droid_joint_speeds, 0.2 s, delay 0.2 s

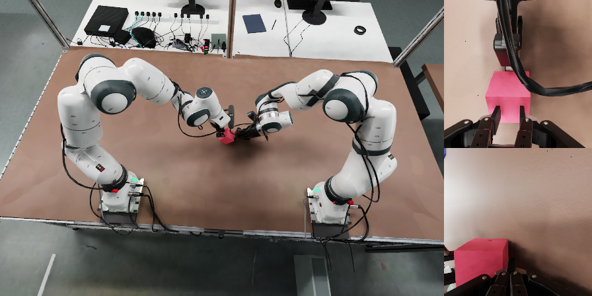R joints 34 30 16 -130 122 149 -73, 307 -34 22, -1 77 -64, 1 -64 -77, 0. L joints -37 22 -20 -132 -1 165 35, 304 28 73, 0 -25 -97, -100 -1 0, 30. Camera -315 26 1154, 44 0 -90, 5 -100 2

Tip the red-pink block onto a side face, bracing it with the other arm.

[-0.01, 0.03, -0.01, -0.01, 0.01, -0.02, -0.04, 1.00, -0.04, 0.03, 0.02, 0.06, 0.02, -0.03, -0.04, 0.67]
